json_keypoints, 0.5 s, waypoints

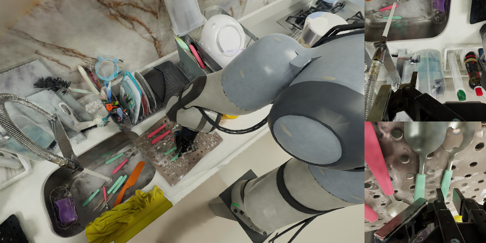R 323 -165 227, -17 55 -82, -98 -2 19, 21. L 346 352 594, 48 2 -88, 2 100 3, 87. Camera 131 -47 1014, 36 -26 -90, -58 -81 0
{"right": {"points": [344.5, -231.0, 325.0, 343.4, -165.1, 222.7, 303.6, -165.9, 230.6]}, "left": {"points": [287.8, 350.1, 699.5, 346.7, 405.8, 596.0, 344.6, 298.3, 592.8]}}

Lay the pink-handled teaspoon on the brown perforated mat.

{"right": {"points": [343.0, -231.6, 327.5, 342.6, -165.7, 225.0, 301.0, -166.6, 233.3]}, "left": {"points": [287.8, 350.1, 699.5, 346.7, 405.9, 596.0, 344.6, 298.2, 592.9]}}
